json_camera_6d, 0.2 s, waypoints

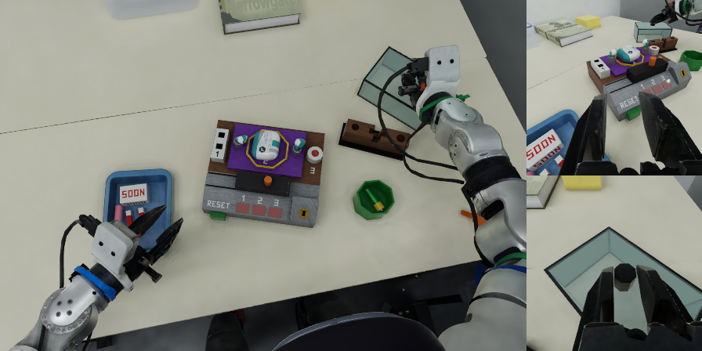R 271 -183 724, -12 -63 76, 99 -13 5, 18. L -138 62 575, 58 -64 51, 80 56 -21, 26. Camera 686, 0 -35 -94
{"right": {"position": [0.271, -0.183, 0.724], "rotation": [-0.072, -0.761, -0.644, 0.990, -0.134, 0.047], "gripper": 0.018}, "left": {"position": [-0.138, 0.062, 0.575], "rotation": [0.155, -0.525, -0.837, 0.799, 0.564, -0.206], "gripper": 0.026}}

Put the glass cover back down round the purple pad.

{"right": {"position": [0.271, -0.187, 0.714], "rotation": [-0.072, -0.767, -0.638, 0.989, -0.137, 0.053], "gripper": 0.000}, "left": {"position": [-0.137, 0.062, 0.575], "rotation": [0.148, -0.526, -0.837, 0.799, 0.562, -0.213], "gripper": 0.026}}
